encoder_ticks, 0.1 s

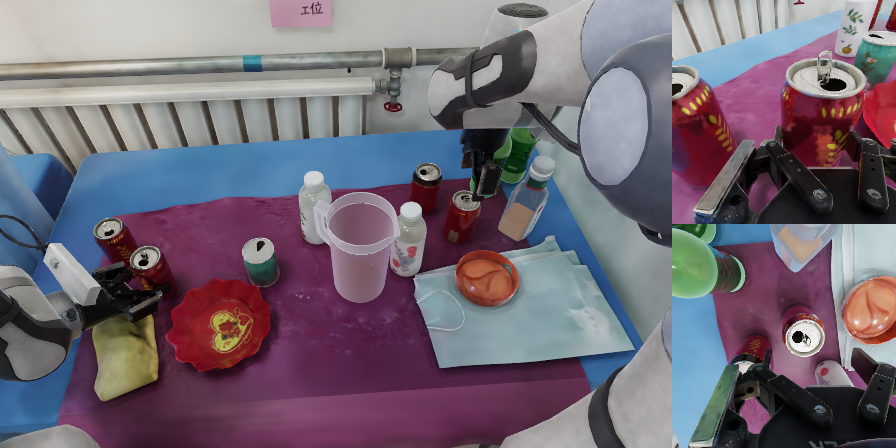R joints 1 9 -3 -125 1 134 -93, 552 -329 164, 0 0 -100, -100 1 0, 87. L joints 22 23 2 -150 -108 117 -8, 459 304 42, 65 -64 -42, -71 -71 0, 66. Camera -70 -38 818, 64 -2 -77, -6 -100 -2
2061,2155,2008,628,2064,3573,990,87,2303,2305,2066,347,823,3382,1956,66

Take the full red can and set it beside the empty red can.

2060,2179,2008,619,2066,3605,989,88,2302,2305,2064,346,823,3390,1954,88
